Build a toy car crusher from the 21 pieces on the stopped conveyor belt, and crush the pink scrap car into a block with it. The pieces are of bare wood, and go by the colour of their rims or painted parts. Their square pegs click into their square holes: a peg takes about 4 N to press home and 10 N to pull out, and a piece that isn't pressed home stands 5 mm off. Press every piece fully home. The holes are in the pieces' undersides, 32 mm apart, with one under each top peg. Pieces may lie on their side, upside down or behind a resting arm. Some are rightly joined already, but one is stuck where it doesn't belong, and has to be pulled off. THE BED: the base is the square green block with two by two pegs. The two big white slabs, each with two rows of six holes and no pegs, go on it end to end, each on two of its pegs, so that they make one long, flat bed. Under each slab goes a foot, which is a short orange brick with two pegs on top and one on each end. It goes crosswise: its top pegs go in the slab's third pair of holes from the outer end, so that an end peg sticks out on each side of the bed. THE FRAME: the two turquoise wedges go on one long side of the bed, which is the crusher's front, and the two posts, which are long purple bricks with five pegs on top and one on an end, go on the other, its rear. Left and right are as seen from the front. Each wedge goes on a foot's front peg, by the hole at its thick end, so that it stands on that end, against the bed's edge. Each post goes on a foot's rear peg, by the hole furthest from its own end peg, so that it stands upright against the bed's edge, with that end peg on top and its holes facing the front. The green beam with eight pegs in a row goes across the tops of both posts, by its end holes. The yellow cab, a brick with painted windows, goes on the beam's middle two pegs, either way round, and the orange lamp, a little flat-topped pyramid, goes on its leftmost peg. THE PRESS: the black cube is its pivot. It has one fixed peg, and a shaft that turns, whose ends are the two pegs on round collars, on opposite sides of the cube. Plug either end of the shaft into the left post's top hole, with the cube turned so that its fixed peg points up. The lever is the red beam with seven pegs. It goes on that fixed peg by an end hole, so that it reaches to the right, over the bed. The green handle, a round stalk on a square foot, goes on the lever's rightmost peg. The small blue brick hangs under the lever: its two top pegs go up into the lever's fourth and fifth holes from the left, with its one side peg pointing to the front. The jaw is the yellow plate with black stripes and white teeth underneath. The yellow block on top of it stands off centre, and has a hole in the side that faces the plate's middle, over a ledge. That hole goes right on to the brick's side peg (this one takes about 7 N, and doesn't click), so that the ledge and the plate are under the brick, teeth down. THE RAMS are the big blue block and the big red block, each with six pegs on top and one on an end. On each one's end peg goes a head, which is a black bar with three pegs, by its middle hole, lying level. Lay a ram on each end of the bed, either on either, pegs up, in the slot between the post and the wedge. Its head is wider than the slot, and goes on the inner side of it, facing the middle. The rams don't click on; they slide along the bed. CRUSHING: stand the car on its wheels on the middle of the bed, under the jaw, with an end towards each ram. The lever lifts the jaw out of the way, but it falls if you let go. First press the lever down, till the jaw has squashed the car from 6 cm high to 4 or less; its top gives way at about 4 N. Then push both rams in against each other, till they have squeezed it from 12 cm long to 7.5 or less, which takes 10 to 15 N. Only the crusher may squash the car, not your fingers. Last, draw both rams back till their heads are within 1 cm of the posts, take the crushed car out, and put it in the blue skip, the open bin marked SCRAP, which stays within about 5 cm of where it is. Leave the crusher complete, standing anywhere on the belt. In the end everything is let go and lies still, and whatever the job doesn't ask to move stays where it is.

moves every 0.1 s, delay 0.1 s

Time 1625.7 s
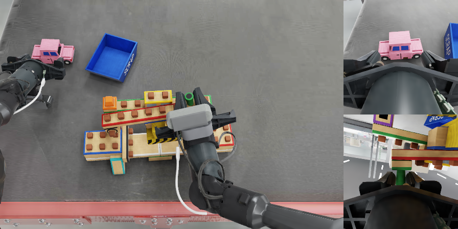C563 R514649344485513598403518483018 L415695398504554584600504493075

R492495497500495500500 L499481501503497496500
R492495497500495500500 L499481501503497495500
R492495497500495500500 L499481501504497495500
R492495497500495500500 L499481501504497495500
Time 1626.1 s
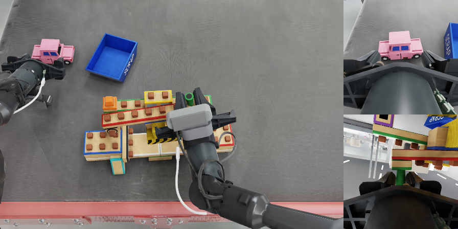C563 R514649344485513598403518483018 L415695398504554584600504493075

R492495497500495500500 L499481501504497496500
R492495497501495500500 L499482500503497495500
R492495498501495500500 L499482500503497495500
R492495498501495501500 L499482500504497495500
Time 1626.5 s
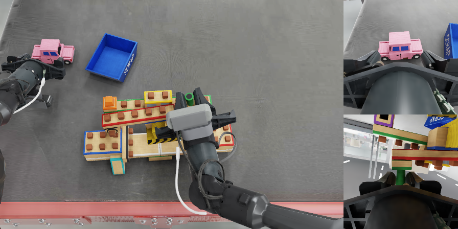C563 R514650344485513598403518483018 L415695398504554584600504492075

R492495497501495500500 L499481501504497496500
R491495497501494500500 L499481501504497496500
R492495497501495500500 L499482500503497495500
R492495497501495500500 L498482500503497495500
